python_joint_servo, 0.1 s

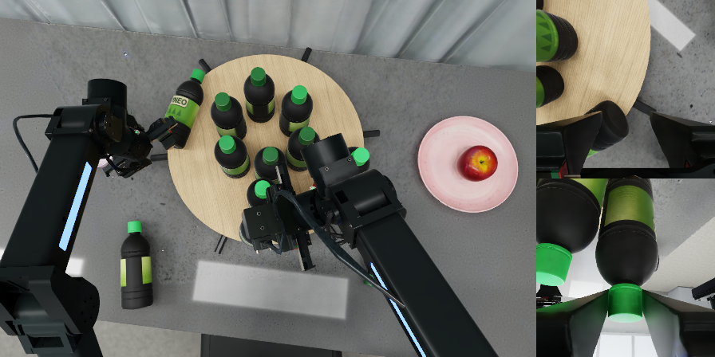R joints 22 118 94 -57 -42 -78, 345 15 245, -16 67 -73, -97 -24 -1, 29. L joints 1 144 121 -62 10 -31, 502 238 125, 9 -18 -98, -53 83 -20, 57. Camera 314 1 853, 18 1 -98, 0 -100 -1
right.servo_j([0.384, 2.059, 1.641, -1.001, -0.739, -1.365])
right.gripper.move(0.029)
left.servo_j([0.026, 2.521, 2.105, -1.076, 0.175, -0.538])
left.gripper.move(0.057)

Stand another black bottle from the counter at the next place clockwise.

right.servo_j([0.391, 1.972, 1.507, -0.980, -0.767, -1.350])
right.gripper.move(0.018)
left.servo_j([-0.066, 2.379, 2.017, -1.116, 0.169, -0.551])
left.gripper.move(0.058)
